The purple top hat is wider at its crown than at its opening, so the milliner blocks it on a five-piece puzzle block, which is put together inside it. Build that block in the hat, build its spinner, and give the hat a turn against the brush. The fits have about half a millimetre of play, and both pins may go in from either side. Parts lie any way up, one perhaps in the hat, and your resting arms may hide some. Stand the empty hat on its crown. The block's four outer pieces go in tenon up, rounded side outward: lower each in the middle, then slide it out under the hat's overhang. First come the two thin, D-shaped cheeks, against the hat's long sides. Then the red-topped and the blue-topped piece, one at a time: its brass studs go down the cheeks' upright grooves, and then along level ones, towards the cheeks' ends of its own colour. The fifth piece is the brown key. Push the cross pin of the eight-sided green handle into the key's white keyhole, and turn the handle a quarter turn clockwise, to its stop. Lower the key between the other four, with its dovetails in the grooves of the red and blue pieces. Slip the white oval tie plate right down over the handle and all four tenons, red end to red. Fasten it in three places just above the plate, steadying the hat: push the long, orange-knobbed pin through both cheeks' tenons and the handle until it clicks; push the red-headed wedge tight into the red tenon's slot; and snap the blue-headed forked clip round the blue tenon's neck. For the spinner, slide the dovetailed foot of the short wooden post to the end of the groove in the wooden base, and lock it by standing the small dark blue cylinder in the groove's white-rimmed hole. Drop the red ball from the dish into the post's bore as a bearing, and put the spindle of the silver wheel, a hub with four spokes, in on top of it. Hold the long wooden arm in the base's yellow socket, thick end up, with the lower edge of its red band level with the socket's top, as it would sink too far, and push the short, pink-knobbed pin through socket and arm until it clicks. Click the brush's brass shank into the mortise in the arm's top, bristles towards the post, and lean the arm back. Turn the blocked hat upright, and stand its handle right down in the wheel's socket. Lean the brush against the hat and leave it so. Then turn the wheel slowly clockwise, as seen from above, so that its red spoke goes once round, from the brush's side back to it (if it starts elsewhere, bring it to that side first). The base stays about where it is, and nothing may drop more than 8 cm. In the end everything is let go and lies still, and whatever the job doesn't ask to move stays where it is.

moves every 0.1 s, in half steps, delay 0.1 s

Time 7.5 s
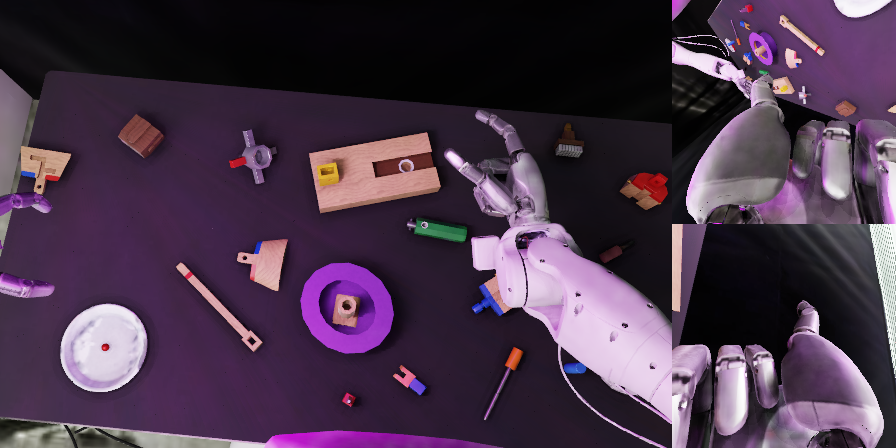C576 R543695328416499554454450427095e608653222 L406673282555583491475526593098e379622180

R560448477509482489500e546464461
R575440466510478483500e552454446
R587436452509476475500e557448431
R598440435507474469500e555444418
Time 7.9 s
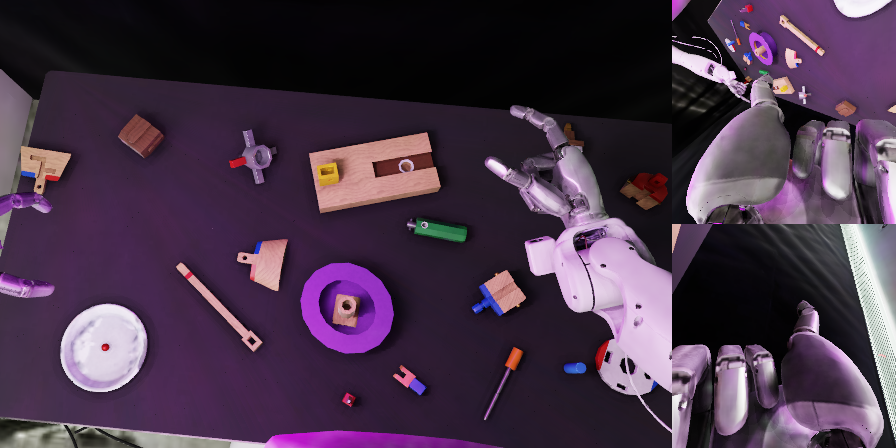C576 R556684322409506540461460417095e617645213 L406673282555583491475526593098e379622180

R604448418502474462500e550442404
R608460404495478456500e541444393
R613472393491482453500e530448386
R618484383486484449500e517454381
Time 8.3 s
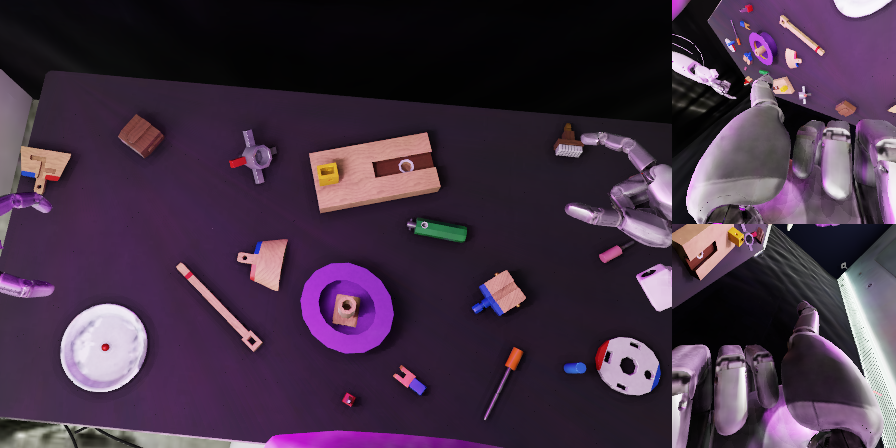C576 R580674300410538520468470410095e627632189 L406673282555583491475526593098e379622180

R620496378482490450500e505462383
R615502377479496452500e494470388
R608506380477502456500e487478397
R597506391478504460500e480486410
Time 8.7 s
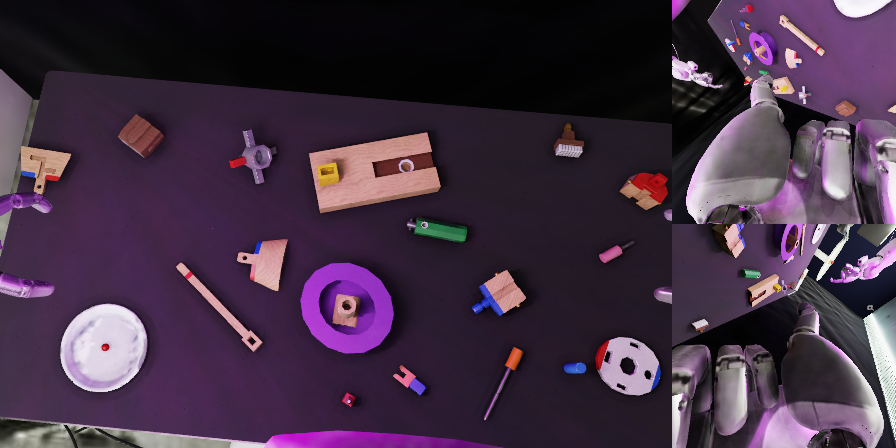C576 R602674276426567508463469412095e627626169 L406673282555583491475526593098e379622180

R578506407480506468500e480492428
R557504431485506477500e482496448
R534502458493504487500e489498471
R512500485e495498489
